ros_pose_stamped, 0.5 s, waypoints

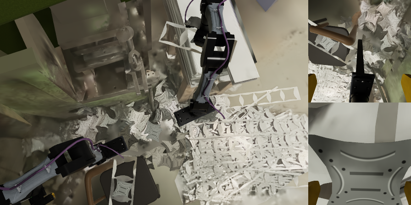R 333 -450 797, -5 -12 -99, 64 -76 6, 92. L -30 489 870, 0 -1 -100, 99 12 0, 93. Camera -72 17 1759, 19 -8 -98, -41 -91 0
right_pose: {position: {x: 0.3332, y: -0.4499, z: 0.7967}, orientation: {x: 0.938, y: 0.340, z: -0.043, w: 0.046}}
right_gripper: {position: 0.0918}
left_pose: {position: {x: -0.0305, y: 0.4886, z: 0.8698}, orientation: {x: 0.662, y: 0.749, z: -0.003, w: 0.004}}
left_gripper: {position: 0.0930}

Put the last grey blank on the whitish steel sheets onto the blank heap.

right_pose: {position: {x: 0.3314, y: -0.4566, z: 0.7828}, orientation: {x: 0.939, y: 0.337, z: -0.038, w: 0.052}}
right_gripper: {position: 0.0926}
left_pose: {position: {x: -0.0304, y: 0.4885, z: 0.8699}, orientation: {x: 0.662, y: 0.749, z: -0.003, w: 0.004}}
